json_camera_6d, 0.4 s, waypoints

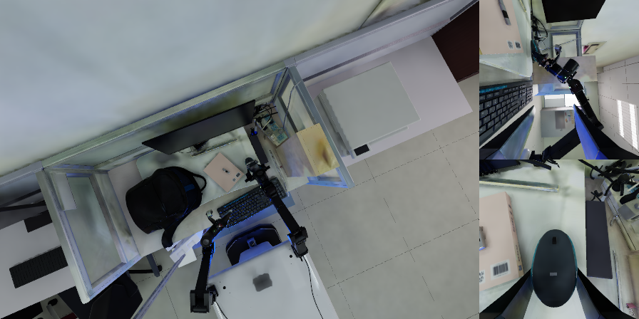R 81 49 1236, -34 -50 80, 86 -51 5, 58. L -56 301 1115, 65 -76 6, -1 -9 -100, 64. Camera 1339, 0 -9 -100
{"right": {"position": [0.081, 0.049, 1.236], "rotation": [-0.379, -0.706, -0.598, 0.862, -0.505, 0.050], "gripper": 0.058}, "left": {"position": [-0.056, 0.301, 1.115], "rotation": [-0.759, -0.648, 0.062, -0.005, -0.089, -0.996], "gripper": 0.064}}

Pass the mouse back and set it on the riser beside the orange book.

{"right": {"position": [0.084, 0.048, 1.254], "rotation": [-0.382, -0.709, -0.593, 0.861, -0.506, 0.051], "gripper": 0.040}, "left": {"position": [-0.056, 0.301, 1.115], "rotation": [-0.763, -0.644, 0.062, -0.003, -0.093, -0.996], "gripper": 0.064}}
